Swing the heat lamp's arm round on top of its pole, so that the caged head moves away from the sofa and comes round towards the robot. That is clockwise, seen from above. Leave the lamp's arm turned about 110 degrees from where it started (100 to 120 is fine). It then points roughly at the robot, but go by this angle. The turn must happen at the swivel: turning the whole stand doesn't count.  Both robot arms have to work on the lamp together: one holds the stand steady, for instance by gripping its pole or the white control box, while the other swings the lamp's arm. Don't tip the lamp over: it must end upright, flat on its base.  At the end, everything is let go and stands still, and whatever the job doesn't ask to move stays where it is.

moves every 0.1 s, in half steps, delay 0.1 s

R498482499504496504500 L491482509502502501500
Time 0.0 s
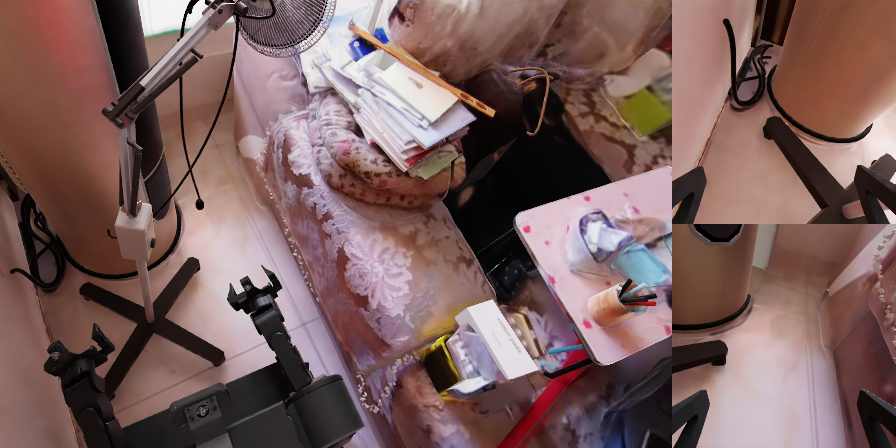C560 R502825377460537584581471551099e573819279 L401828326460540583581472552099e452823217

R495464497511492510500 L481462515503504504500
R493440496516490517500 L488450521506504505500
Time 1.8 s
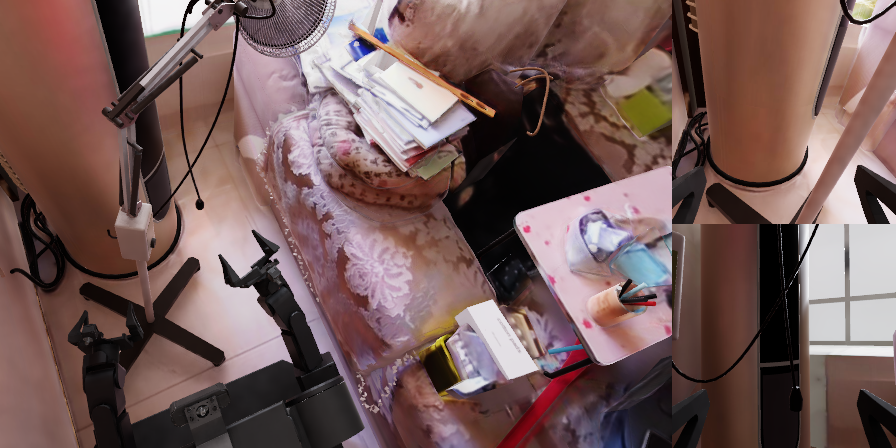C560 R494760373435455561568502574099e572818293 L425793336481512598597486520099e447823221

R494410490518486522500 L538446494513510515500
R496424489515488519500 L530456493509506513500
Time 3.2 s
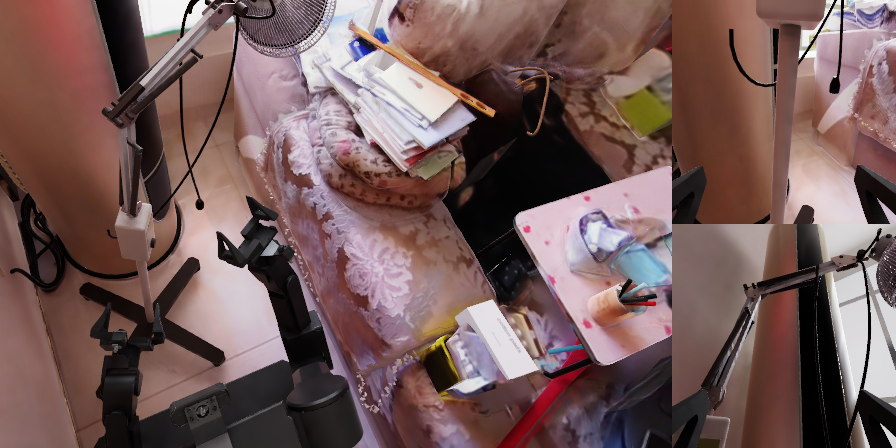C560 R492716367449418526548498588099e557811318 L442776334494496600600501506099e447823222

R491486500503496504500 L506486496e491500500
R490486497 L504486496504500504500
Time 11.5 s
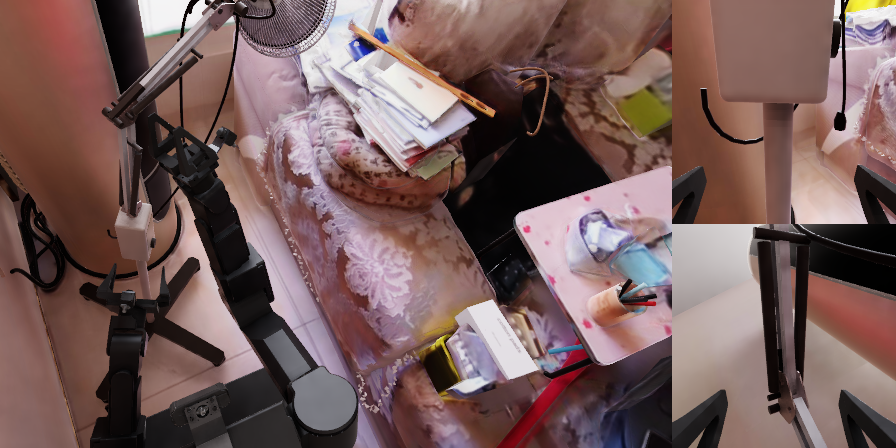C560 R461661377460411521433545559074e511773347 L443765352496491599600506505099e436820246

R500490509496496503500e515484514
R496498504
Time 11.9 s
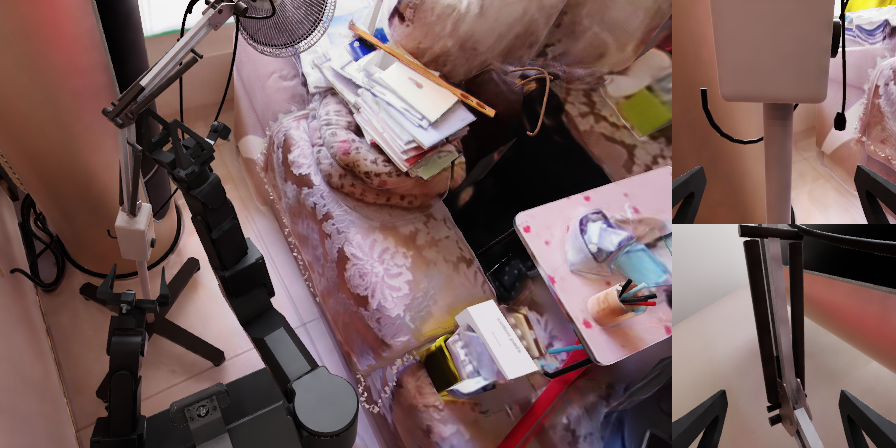C560 R460659377460411522429545555074e511770349 L443765352496491599600506505099e436820246

R506504510
R506504510
R505502507
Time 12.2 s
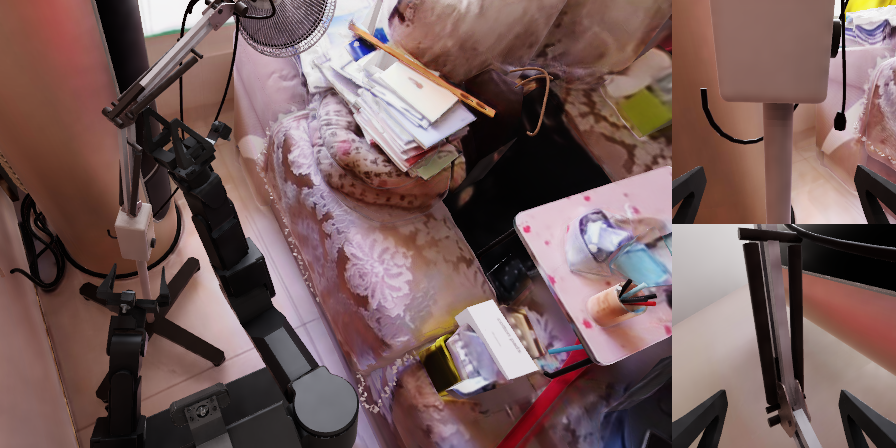C560 R460659378460411522430545555074e512770349 L443765352496491599600506505099e436820246

R503502504
hold
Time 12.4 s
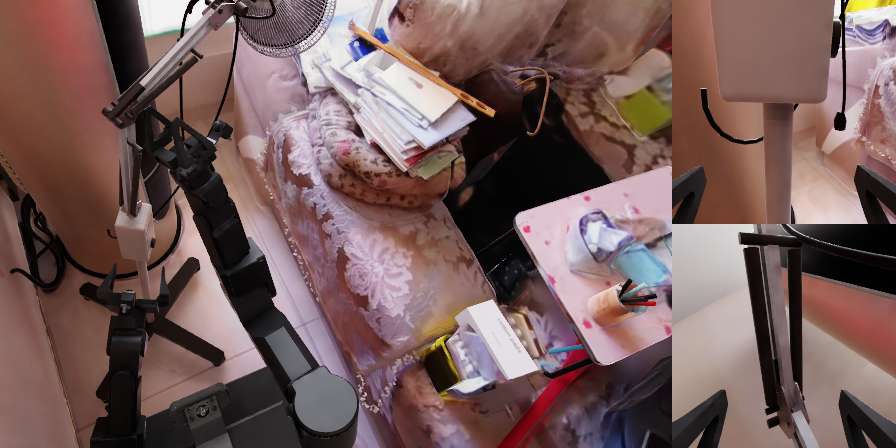C560 R460659378460411522430545556074e512770349 L443765352496491599600506505099e436820246

hold
R496484504 L500500509501500503500
R488468510 L499500520
R481450511500502500500 L496498527
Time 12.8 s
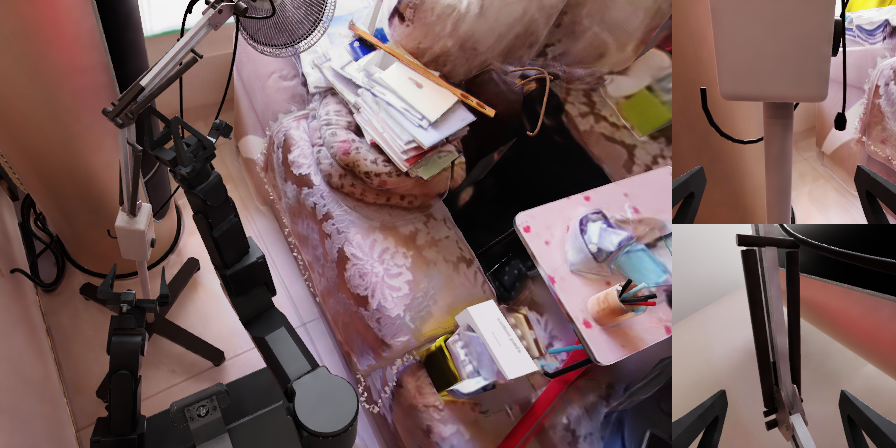C560 R459657379460411522431546556074e512767350 L443765354495491599600506505099e436820247

R479450507e500442522 L497494528
R479460507500502500500e507448521 L497496523
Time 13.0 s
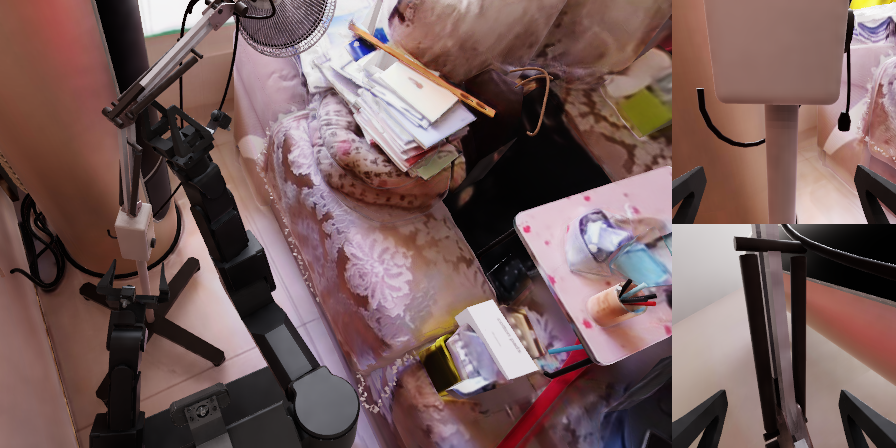C560 R459653380461411523431545556074e511763352 L442765356495491600600507505099e435819248

R479482501 L500496513e482492514
R489486508 L503496513500498500492e480492513
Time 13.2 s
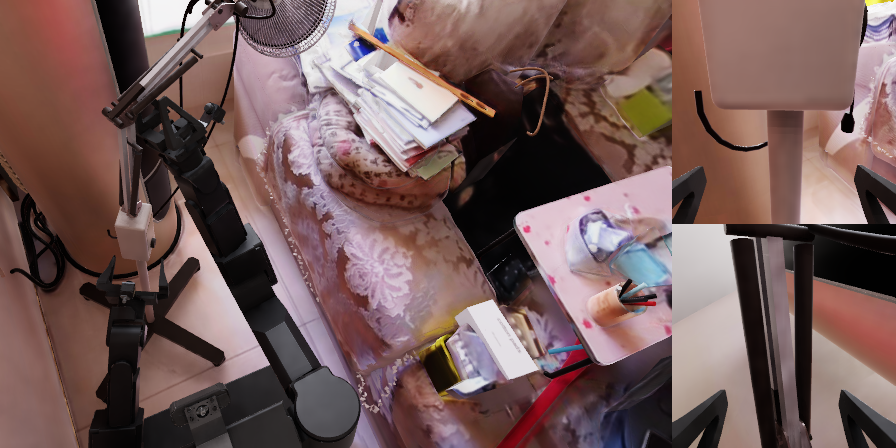C560 R456649380460411523431545557074e511759353 L441765358495491599600507506099e434819250

R492482507 L507494512501500503492
R494476504e507470512 L501498512501500503485
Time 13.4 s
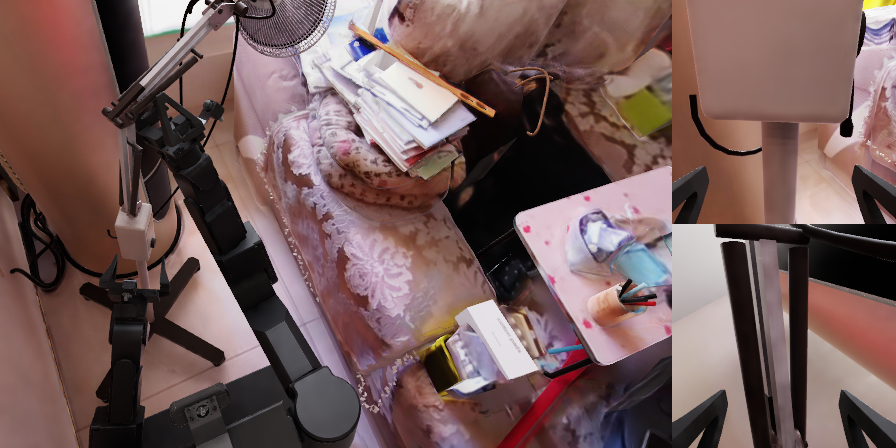C560 R455649382460411523432546557074e511757354 L442764359495491599600506506093e434818252

R494478499e512470512 L497500510501500503489
R491486500 L496500507501500503494
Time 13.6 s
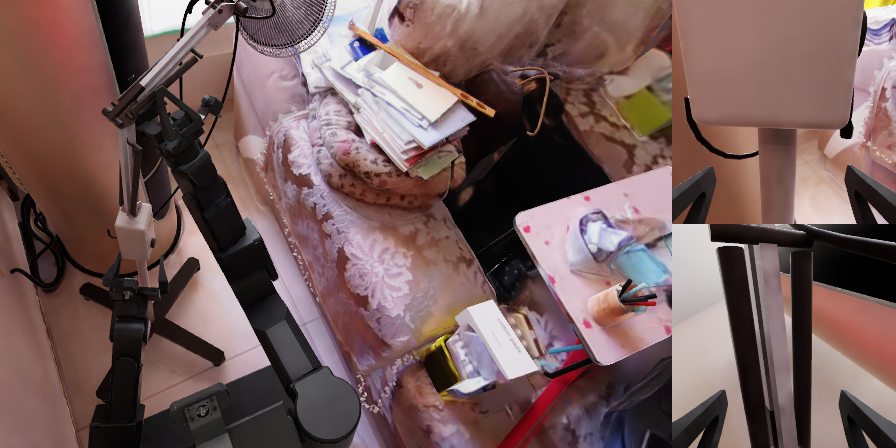C560 R455646382461411523431545557074e512755355 L442765360495491599600506506083e433818252

R491490505500500500492 L498496508501500503485
R492486503500500500492 L498496508499500502492
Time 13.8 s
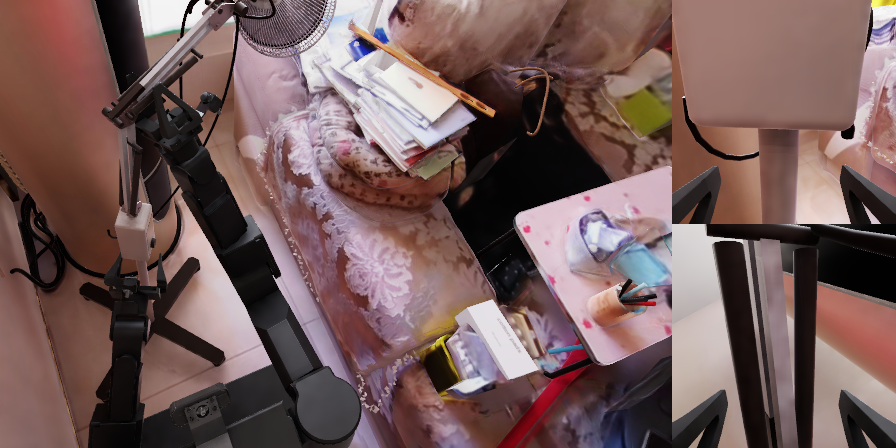C560 R454645383460411523432545557072e513752356 L442765361495491599600506506073e433817253

R489484499500500500494 L497496510499500502486e479492510
R493486496 L499496506502500501491e480492508
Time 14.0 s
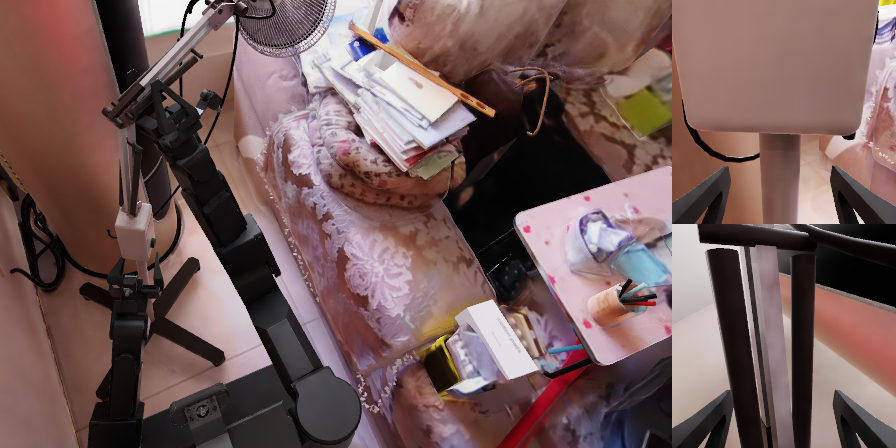C560 R454644383460411524432546557066e513752356 L442764361495490599600506506066e432817254

R494494495500498500492e506488505 L501500503500500504485
R496498496500498500492e509492504 L500502500499500502485
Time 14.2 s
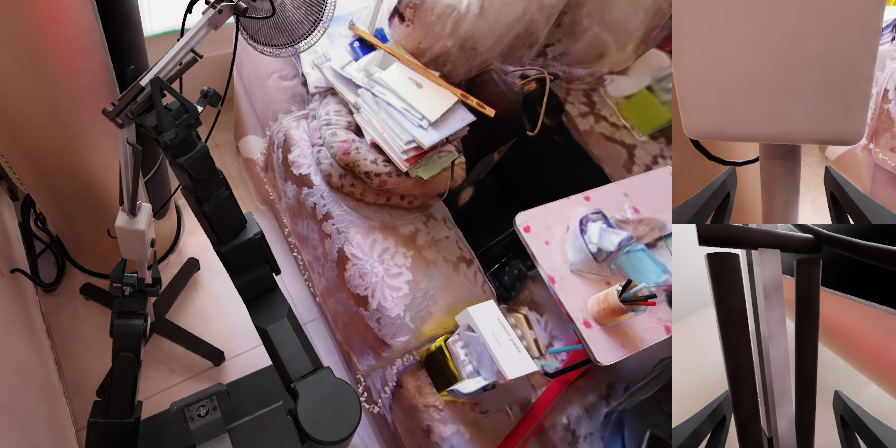C560 R454643383461411524432546557064e513750356 L442764362495490599600506506056e431817254

R495498493503500499485 L502498501499500502485
R501496498502500501485 L500498500499500502485
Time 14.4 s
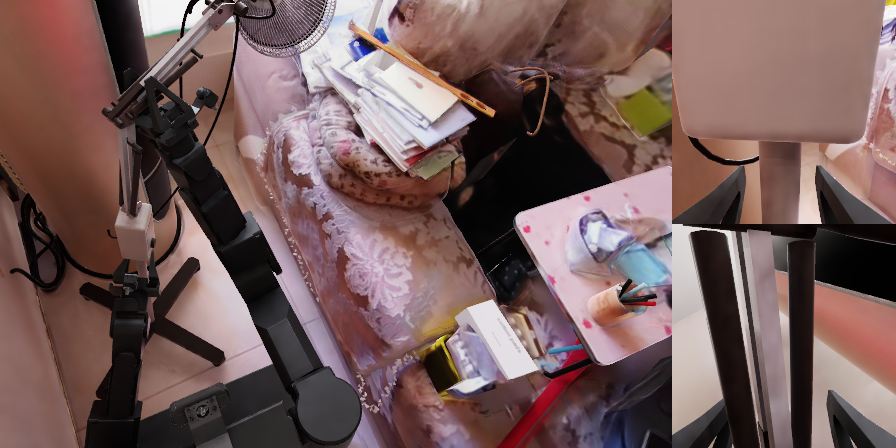C560 R453643383460411524432546557056e513750356 L442764362495490599600506506043e431817254

R501496498502500501485 L500496500502500501485
R498498499501500498485 L500496500502500501485
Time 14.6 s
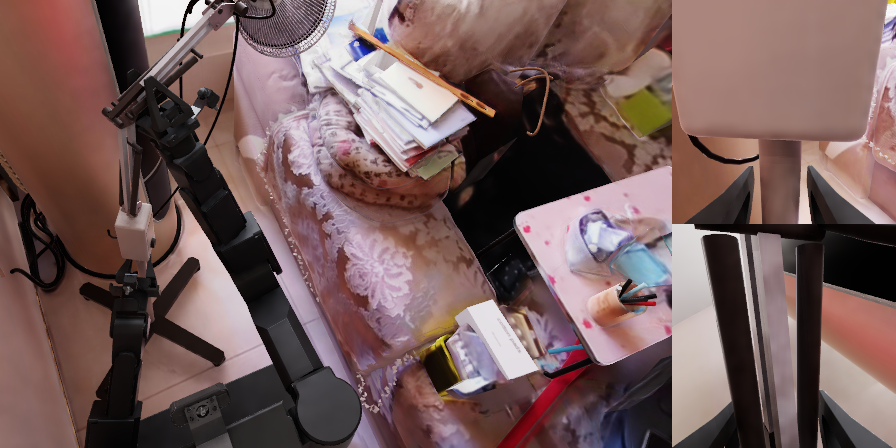C560 R454643382461411523431544557043e513750356 L442764362495491599600506506031e431817254

R496502503499500497485 L500498500501500503485
R498502504498500499492 L500498500501500503486
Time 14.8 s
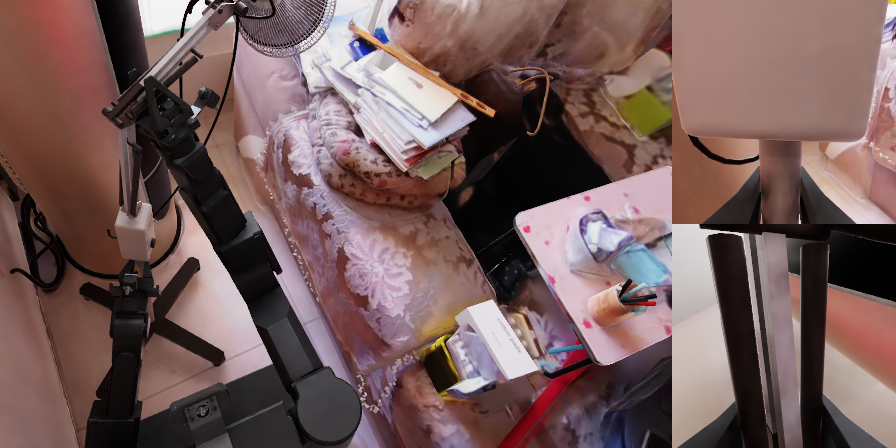C560 R454643382462410523431544557041e513750356 L442764362495491599600506506022e431817254

R496502503498500499492 L500498500499500502487
R496500503499500497492 L500498500499500502492
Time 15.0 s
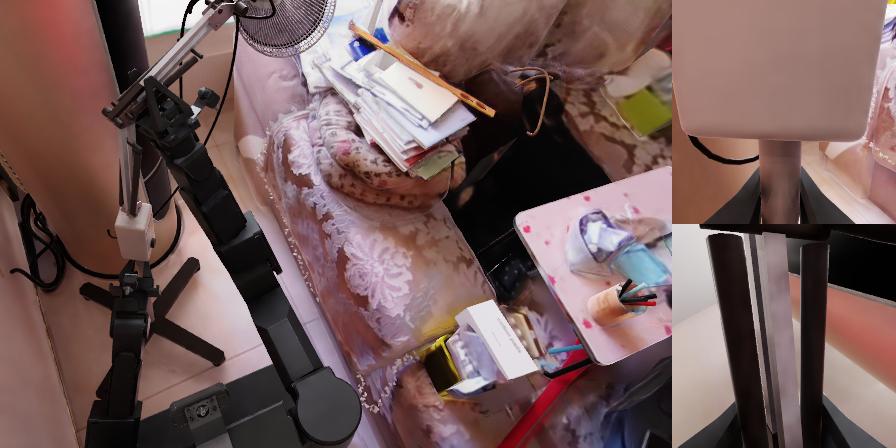C560 R454643382462410523431544557041e513750356 L442764362495491599600506506022e431817254

R497502501 L500496500502500501492
R497500501 L500496500502500501492
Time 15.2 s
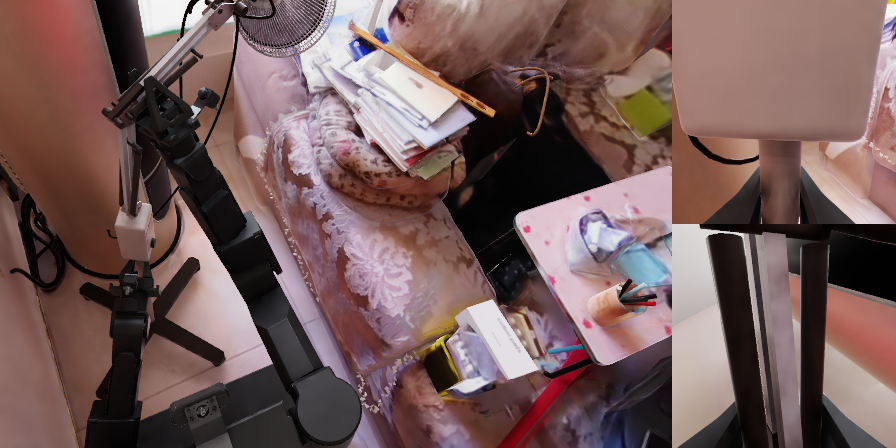C560 R454643382461411523431544557041e513750356 L442764362495491599600506506022e431817254

hold
hold
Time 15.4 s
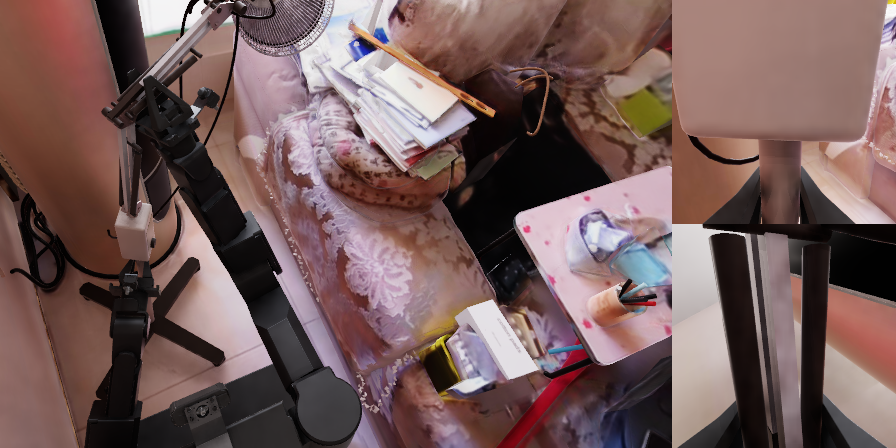C560 R454643382461411523431545557041e513750356 L442764362495491599600506506022e431817254

hold
R502502501498506499490
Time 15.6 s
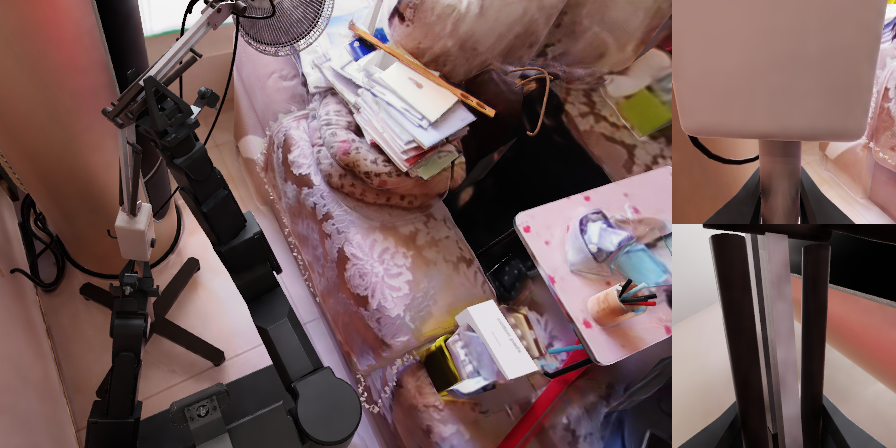C560 R454643382461411523431545557041e513750357 L442764362495491599600506506022e431817254

R507502499498512499490
R514500494501522498490
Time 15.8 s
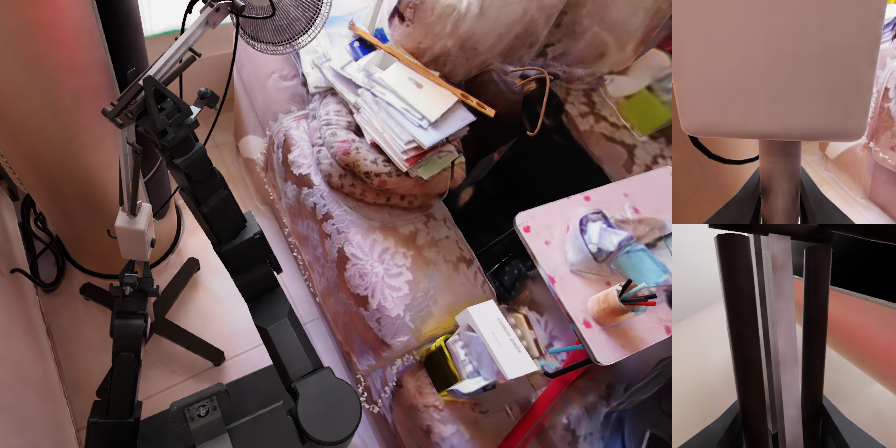C560 R453643382461411525433546558041e513749357 L442764362495491599600506506022e431817254

R522500491501528498490
R527500486502530501485
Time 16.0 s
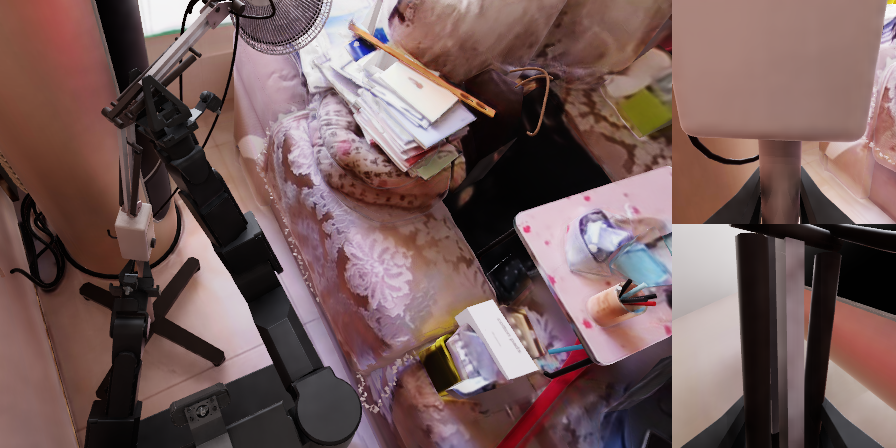C560 R454643382462412529439547563039e514749357 L442764362495491599600506506022e431816254

R529500483503534499492
R529500481501536498492e521496508
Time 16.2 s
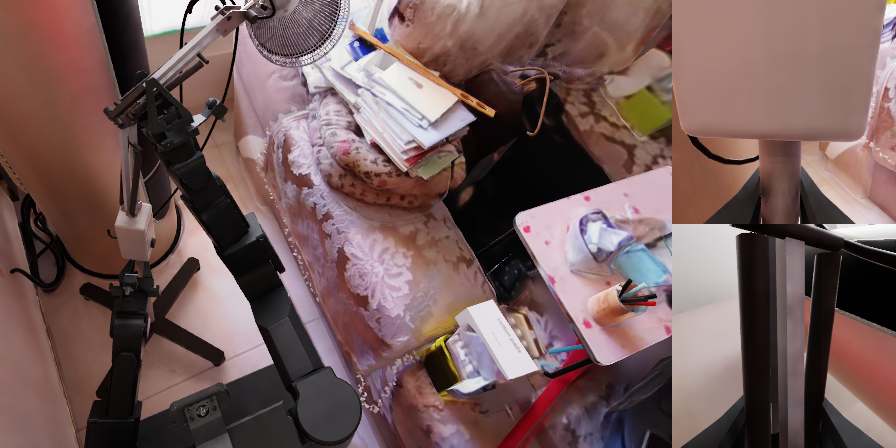C560 R457643382467412535449548571039e515749357 L442764362495491599600506506022e431816254

R528500478501536498492e521494508
R527500477501536498490
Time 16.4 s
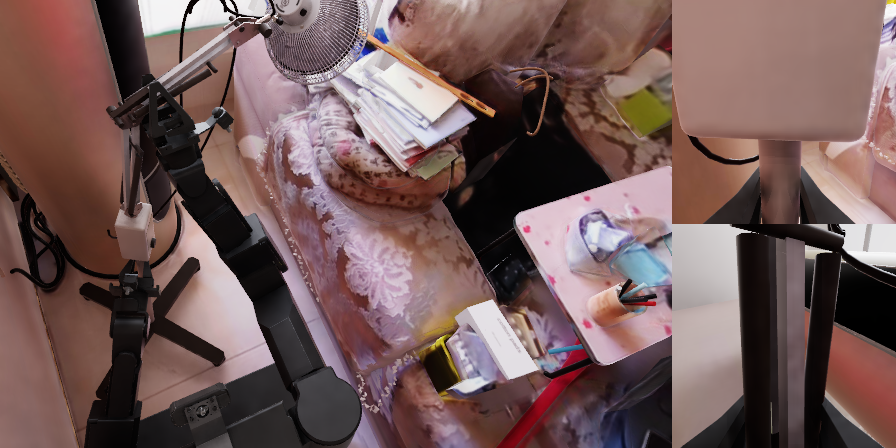C560 R459643380471413540460549577039e517748358 L442764362495491599600506506022e431816254

R522498473501536498490
R522498473501536498490
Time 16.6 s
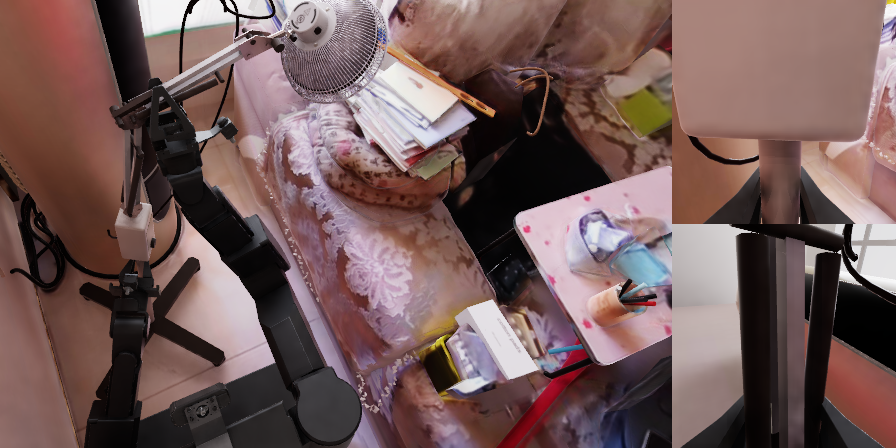C560 R461643379475414544469550581039e517748358 L442764362495491599600506506021e431816254

R520498472503534499490
R517498470503534499490
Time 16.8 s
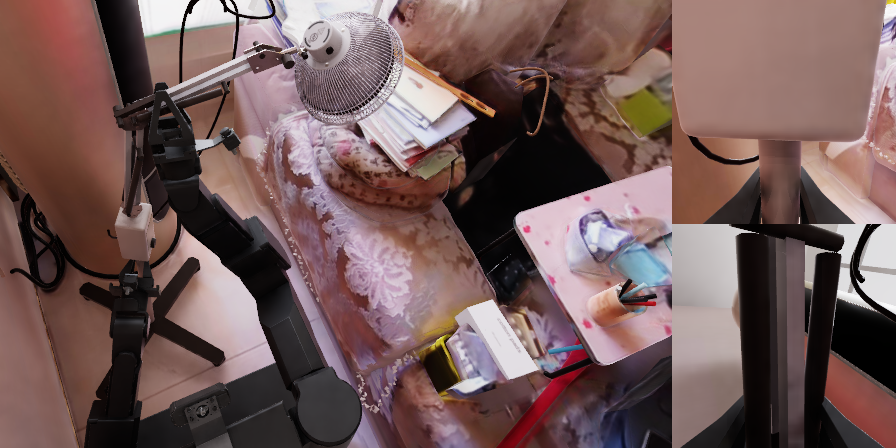C560 R463643377482414548483551584039e517746359 L442764362495491599600506506021e431816254

R517498470501534498490
R513498469501534498490
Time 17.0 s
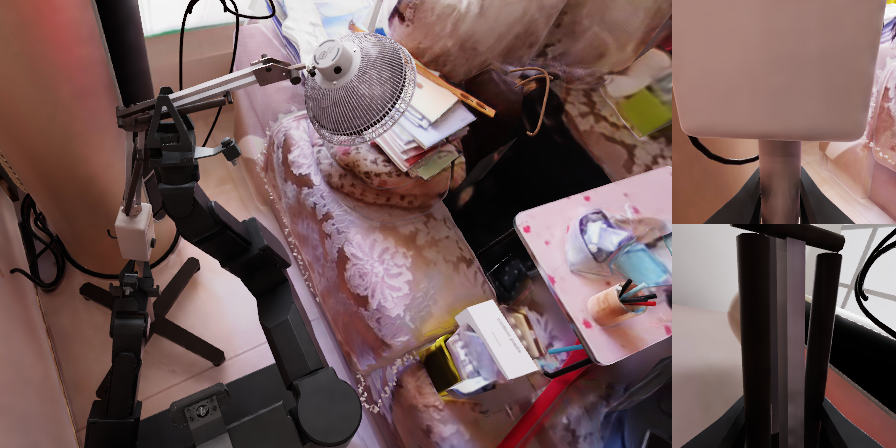C560 R464643376486415550492552585039e517745359 L442764362495491599600506506021e431816254

R511498468500534500490
R508496466500534500490
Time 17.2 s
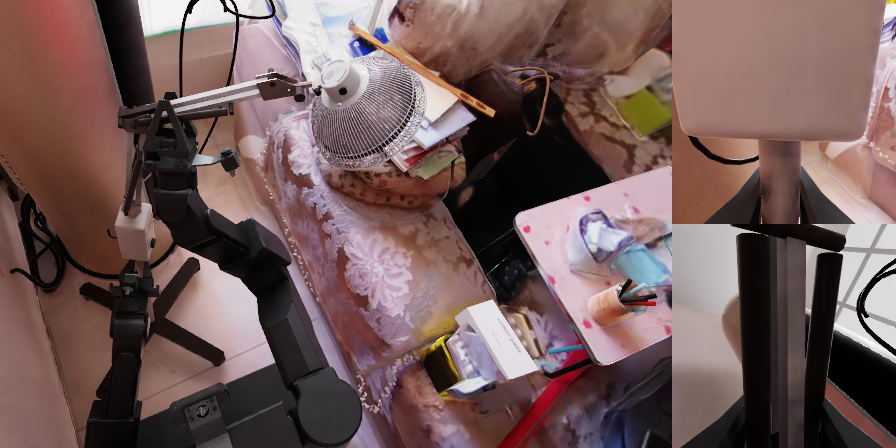C560 R466643373494415553508552585039e516742359 L442764362495491599600506506021e431816254

R504498464500534500490
R502498465501534498490
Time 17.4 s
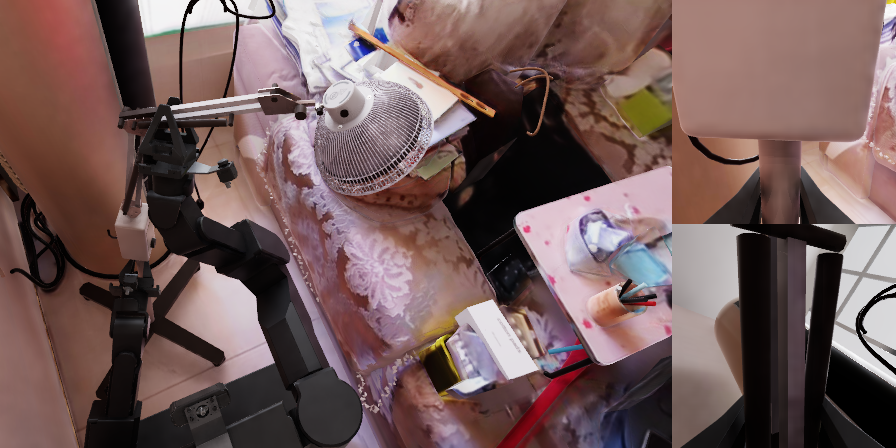C560 R467643371499416554517553583039e515739359 L442764362495491599600506506021e431816254

R502496465501534498490
R499496466501534498490
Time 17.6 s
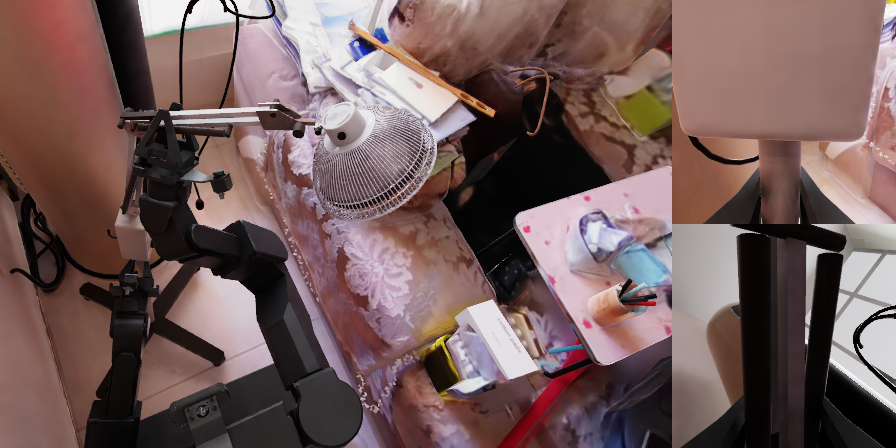C560 R468643369505416554528553580039e513736358 L442764362495491599600506506021e431816254

R496498467500534500490
R494498466501534498490
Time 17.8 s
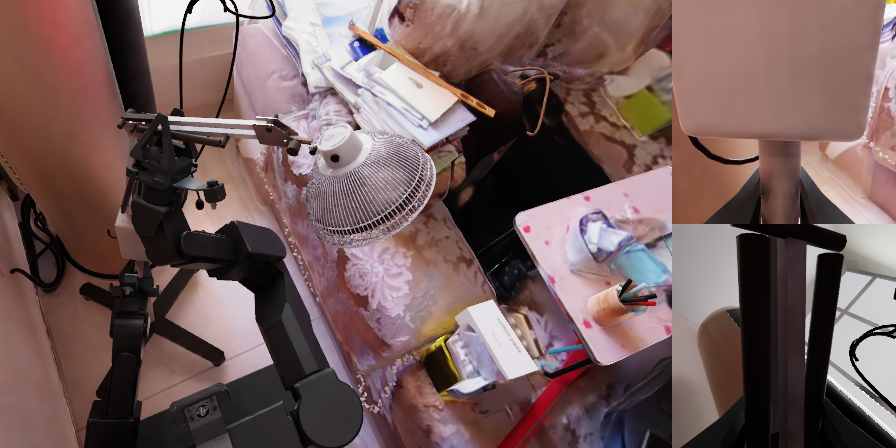C560 R468643366511416554539554575039e512733358 L442764362495491599600507506021e431816254

R492498467501534498490
R489496468501536498490
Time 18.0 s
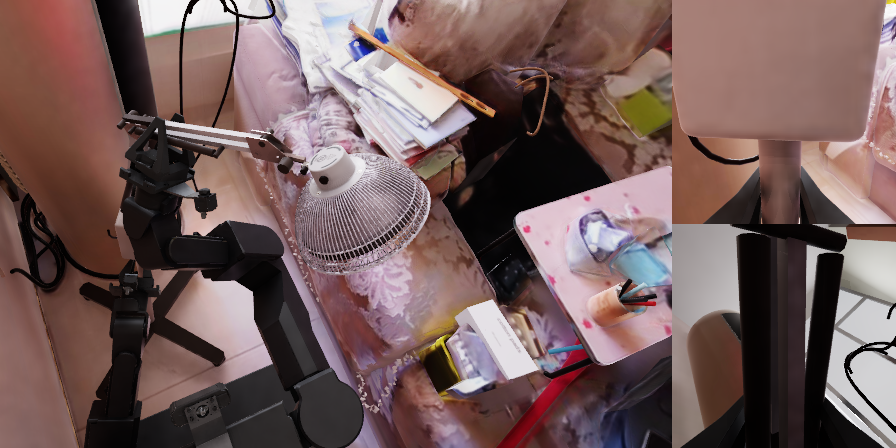C560 R468643364518417553549554569039e510729357 L442764362495491599600507506021e431816254

R489496468501536498490
R487498471501534498490
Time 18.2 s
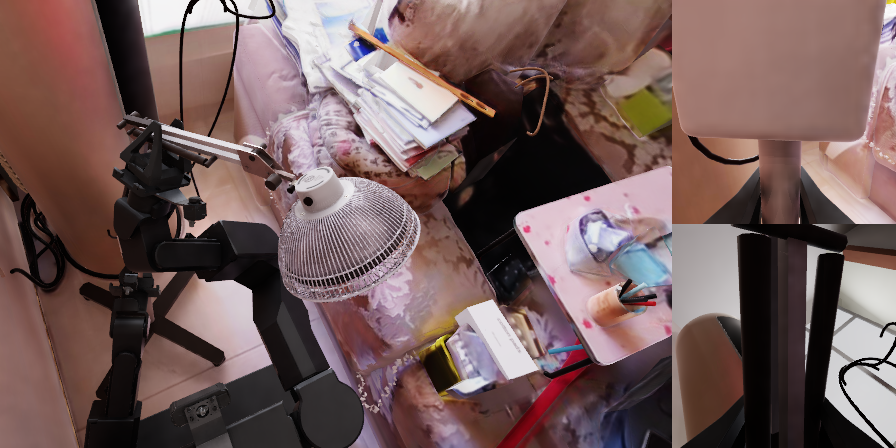C560 R468643361524417550558554561039e508725356 L442764362495491599600507506021e431816254

R486498475501530498490
R487498480501524498490
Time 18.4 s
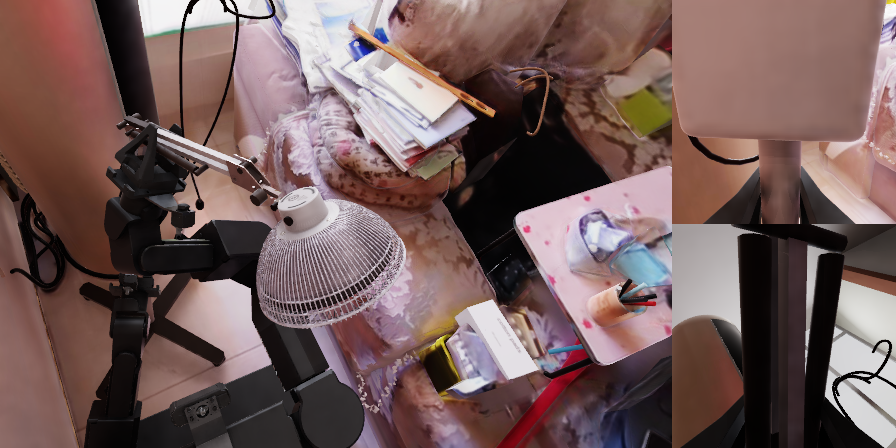C560 R467642359529417547565554554039e507721355 L442764362495491599600507506021e431816254

R488498483501520498490
R486498484501522498490e476488486
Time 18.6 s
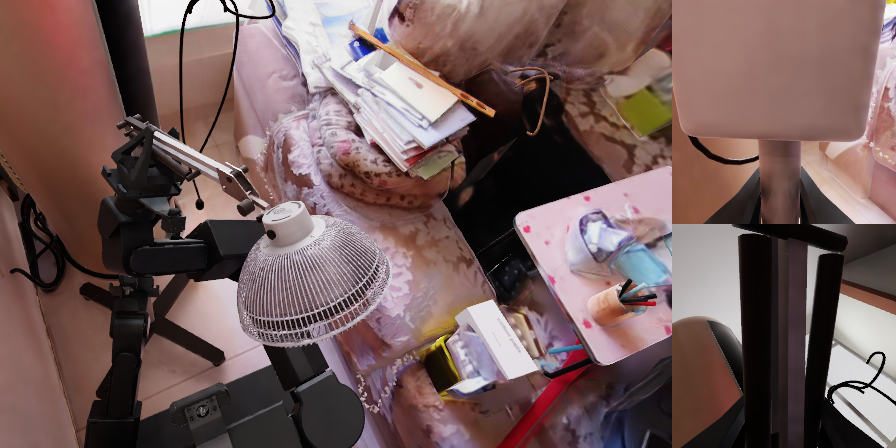C560 R467642357533417545570554547039e505718353 L442764362495491599600507506021e431816254

R487498485501518498490e476492486
R486498488500514500490
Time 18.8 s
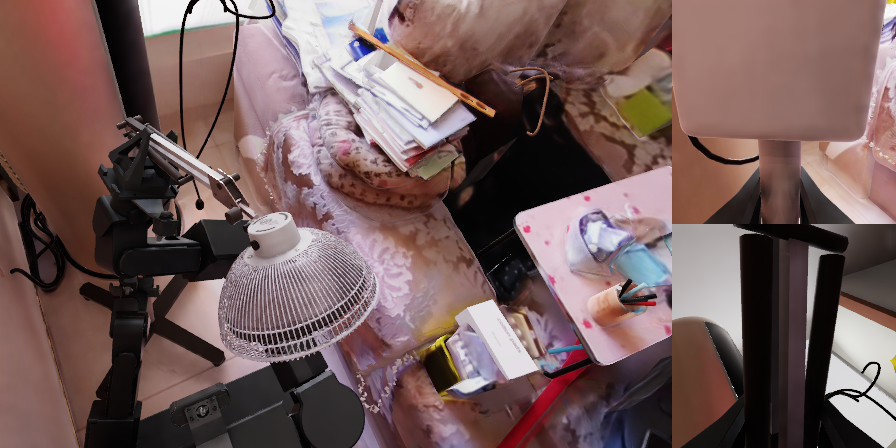C560 R467642356536417542573553543039e504717353 L442764362495491599600507506021e431816254

R489498486500514500490
R487498491498508499490
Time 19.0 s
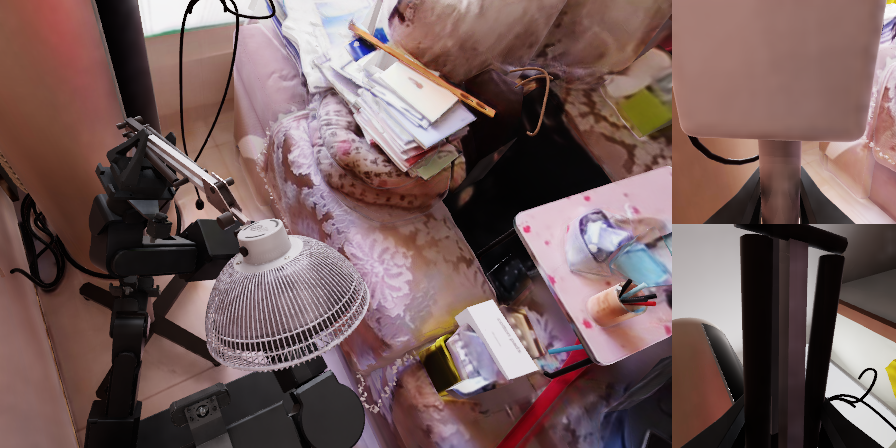C560 R466642356538417540575553539039e503716352 L442764362495491599600507506021e431816254

R490498493
R492500494
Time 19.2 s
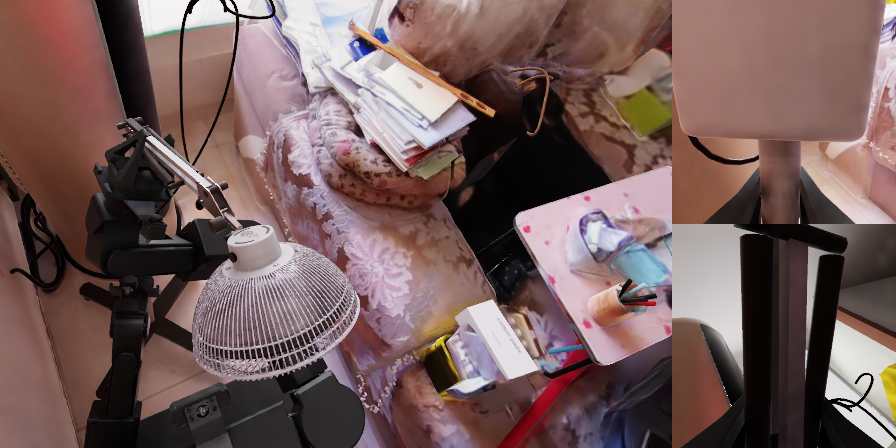C560 R466642355539417539577553536039e502715351 L442764362495491599600507506021e431816254

R492500494
R492500494
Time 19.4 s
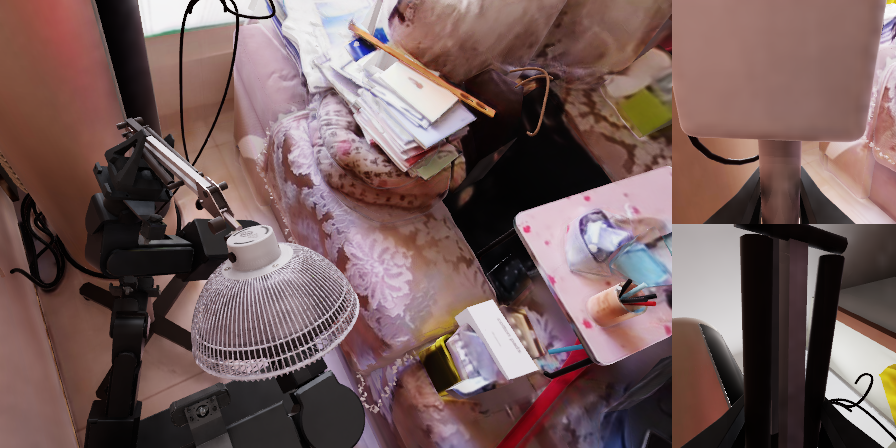C560 R466642355539417539577553536039e502715351 L442764362495491599600507506021e431816254

R492500494
R492500494
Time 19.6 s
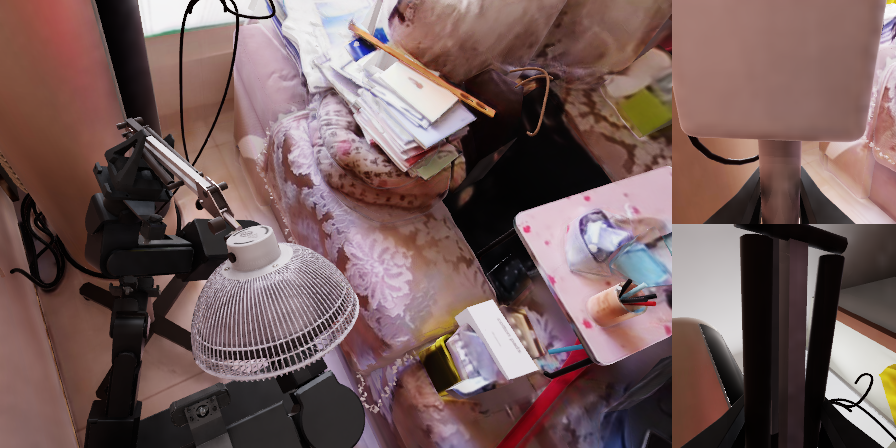C560 R466642355539417539577553536039e502715351 L442764362495491599600507506021e431816254

R492500494
R492500494
R492500494
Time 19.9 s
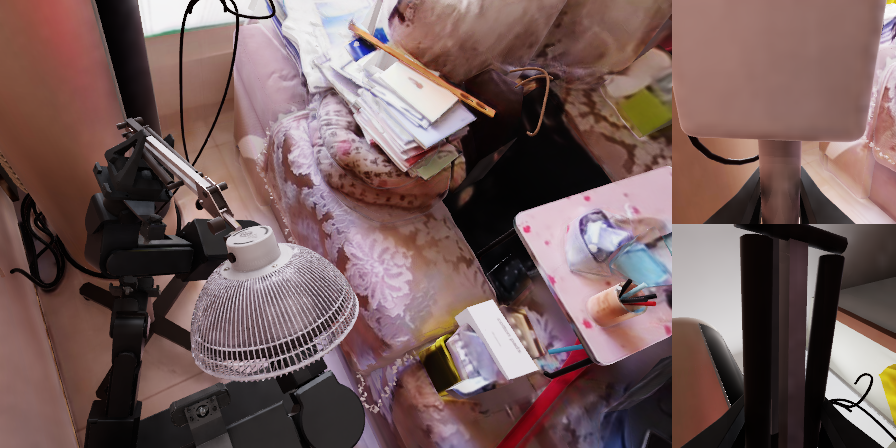C560 R466642355539417539577553536039e502715351 L442764362495491599600507506021e431816254

R492500494
R494500495
R494500495
R494500495
R494500495500498500537 L500500500500500500540
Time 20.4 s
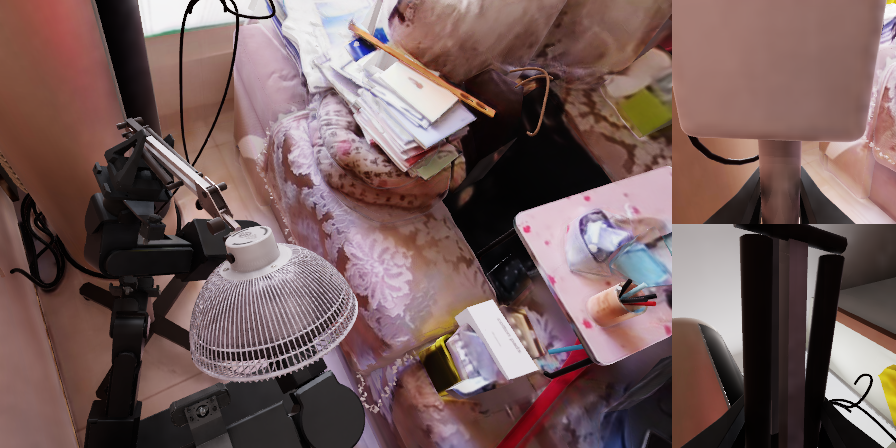C560 R466642355539417539577553536039e502715351 L442764362495491599600507506021e430816254

R494500495500498500537 L500500500500500500540
R496498496502498501528 L501504498498500499540
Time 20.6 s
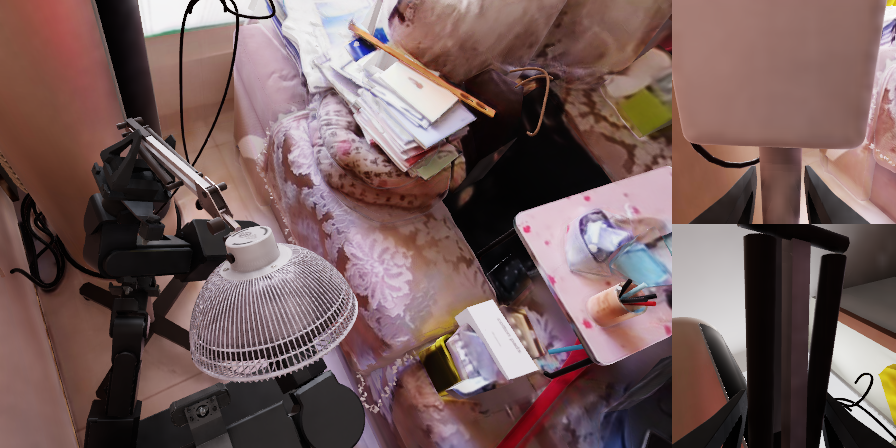C560 R465642354539417539577553536058e502715351 L442763362495490599600507506041e430816255

R502498501502500501508 L501510498498500499528
L501510498498500499516
